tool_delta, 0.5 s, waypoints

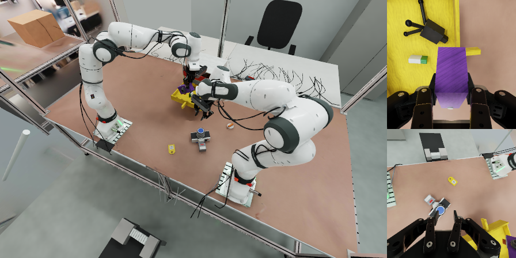R 39 810 692, -31 94 -9, -72 -17 67, 46. L -32 778 958, -12 99 -4, -52 -10 -85, 37. Camera 1069, 0 81 59, 100 0 0

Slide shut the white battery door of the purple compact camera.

R575492570507488465506 L481494519509472530463
